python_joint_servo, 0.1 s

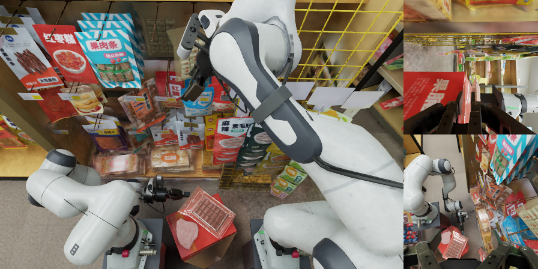R joints 5 -33 21 -112 35 99 -53, 319 55 1154, 10 49 -86, 98 -21 0, 88. L joints -118 -96 157 -120 -31 132 86, 238 81 396, 0 -100 1, 1 1 100, 18. Camera -152 18 1682, 51 -1 -86, 0 -100 1
right.servo_j([0.090, -0.569, 0.371, -1.957, 0.610, 1.731, -0.926])
right.gripper.move(0.088)
left.servo_j([-2.053, -1.668, 2.735, -2.094, -0.537, 2.295, 1.499])
left.gripper.move(0.018)

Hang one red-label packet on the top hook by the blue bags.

left.servo_j([-2.081, -1.700, 2.721, -2.079, -0.595, 2.327, 1.539])
